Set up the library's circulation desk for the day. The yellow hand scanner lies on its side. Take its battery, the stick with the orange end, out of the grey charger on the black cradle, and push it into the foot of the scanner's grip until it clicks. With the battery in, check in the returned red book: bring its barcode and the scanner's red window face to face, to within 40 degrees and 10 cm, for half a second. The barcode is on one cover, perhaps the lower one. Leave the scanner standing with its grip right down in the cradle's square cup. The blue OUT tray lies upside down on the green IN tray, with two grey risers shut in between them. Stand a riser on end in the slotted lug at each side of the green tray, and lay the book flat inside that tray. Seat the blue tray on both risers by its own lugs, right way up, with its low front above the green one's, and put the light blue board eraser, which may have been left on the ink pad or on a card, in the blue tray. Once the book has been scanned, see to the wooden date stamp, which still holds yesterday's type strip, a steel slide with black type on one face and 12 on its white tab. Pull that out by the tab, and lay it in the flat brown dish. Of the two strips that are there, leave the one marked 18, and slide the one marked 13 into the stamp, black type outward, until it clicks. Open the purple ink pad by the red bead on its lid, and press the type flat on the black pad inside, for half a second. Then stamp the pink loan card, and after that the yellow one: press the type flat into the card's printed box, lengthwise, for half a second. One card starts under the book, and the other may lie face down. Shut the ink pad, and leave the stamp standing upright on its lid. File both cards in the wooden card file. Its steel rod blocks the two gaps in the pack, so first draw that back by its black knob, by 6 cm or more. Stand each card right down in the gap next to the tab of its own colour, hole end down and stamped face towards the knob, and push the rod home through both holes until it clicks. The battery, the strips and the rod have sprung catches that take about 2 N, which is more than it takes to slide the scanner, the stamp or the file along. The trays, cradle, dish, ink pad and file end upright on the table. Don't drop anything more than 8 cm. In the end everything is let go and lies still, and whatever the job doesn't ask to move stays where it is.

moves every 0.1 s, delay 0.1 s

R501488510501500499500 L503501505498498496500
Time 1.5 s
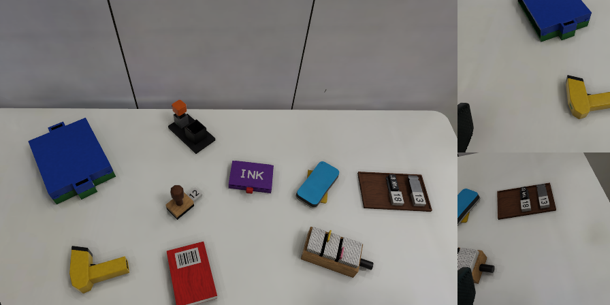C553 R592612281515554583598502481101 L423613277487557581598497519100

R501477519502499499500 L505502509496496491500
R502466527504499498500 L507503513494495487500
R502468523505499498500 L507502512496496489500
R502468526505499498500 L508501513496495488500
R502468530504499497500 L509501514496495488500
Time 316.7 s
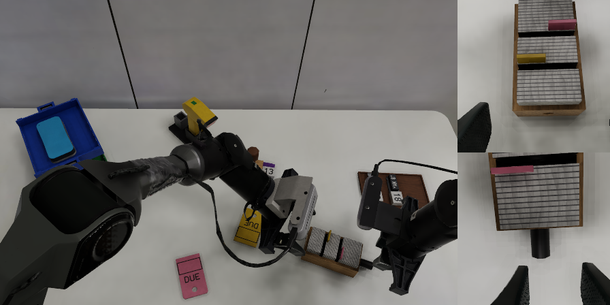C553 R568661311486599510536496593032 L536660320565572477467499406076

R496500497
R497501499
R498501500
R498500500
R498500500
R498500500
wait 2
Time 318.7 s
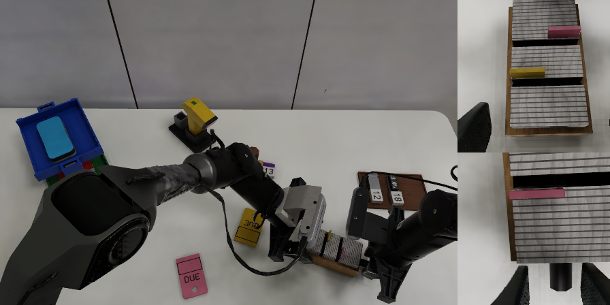C553 R565668309484598508535498594032 L540665318565572476466498406076

R499509503 L507506498
R500506503 L505504499
R500504502 L504502500
R501503502 L503501500
R501503502 L503501500
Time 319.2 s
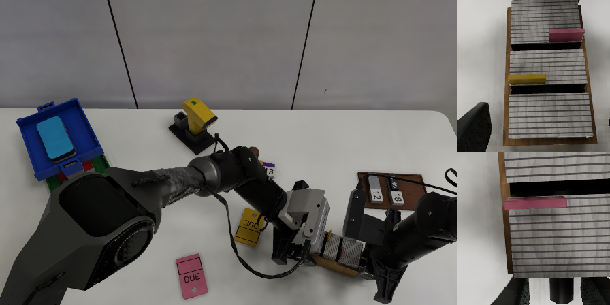C553 R564670310484598508535498594032 L541666317565572476466499406076

R501503502500500499468 L503501500501500499460
R501502501500500499468 L503501499501500499460
R501501501500500500483 L502501499500500500460
R500501500500500500487 L501500500500500500460
R500501500500499500487 L501500500500500500460
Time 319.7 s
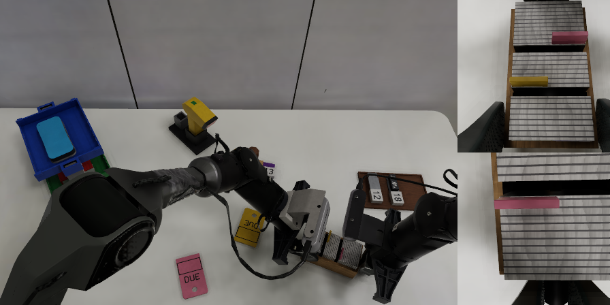C553 R564671310484598508536498593014 L542666317565572476466499406056

R500500500500499500487 L501500500500500500460
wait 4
R505500498
R510500497
R517500493
R522500489499501499490
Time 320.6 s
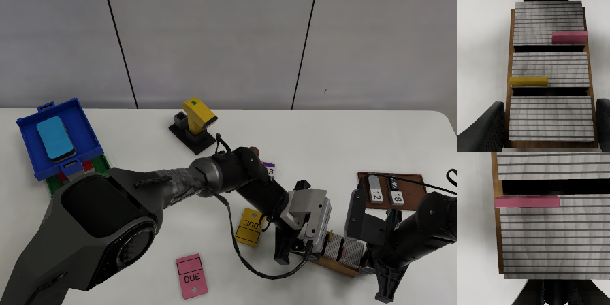C553 R566671310484598509535498594014 L543666318566572477467499406056

R527500486 L497501499
R527500486 L497501499
R524499488 L497501499
R516499491 L497500499
R513499492 L497500500
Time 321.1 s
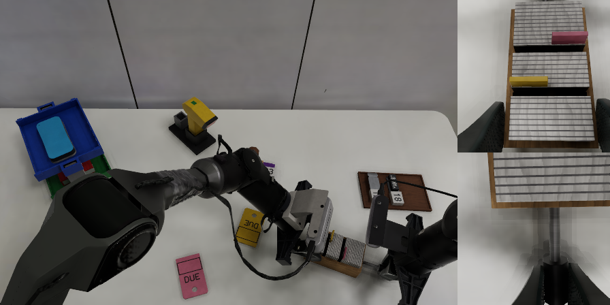C553 R574671307485598509535497594014 L543666318566572477467500405056

R512499493 L497501500
R512499493 L497500499
R512499493 L498500499
R512499493 L498501499
R512499493 L498500499
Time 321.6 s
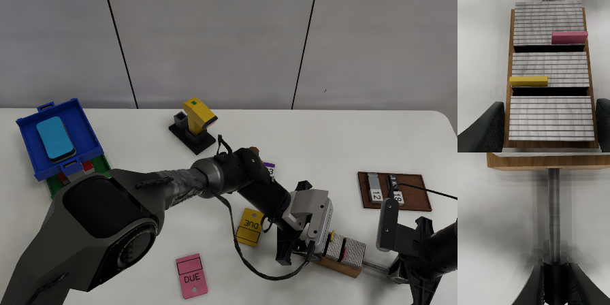C553 R578671306484598508534497594014 L543666317566572477467500406056

R511498493 L498500499
R508498494
R505498496
R503498497
R502498497
